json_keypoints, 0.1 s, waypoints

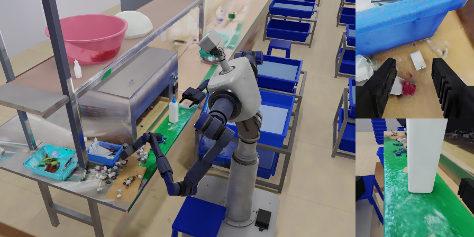R 493 -367 101, 28 93 -23, 96 -28 1, 82. L 650 237 46, 62 -17 -77, -26 -97 0, 29. Base. Camera -220 1524 1354, 31 -76 -56, -93 -38 0
{"right": {"points": [459.4, -479.5, 128.1, 443.6, -353.1, 100.6, 541.5, -381.8, 101.6]}, "left": {"points": [575.8, 256.9, 137.9, 643.6, 213.2, 45.8, 656.2, 260.7, 45.6]}, "base": [0.0, 0.0, 0.000]}

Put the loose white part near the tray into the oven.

{"right": {"points": [459.3, -479.7, 128.8, 443.6, -353.3, 101.0, 541.4, -382.2, 101.3]}, "left": {"points": [582.7, 245.7, 117.4, 653.3, 205.1, 25.9, 663.4, 254.1, 25.6]}}
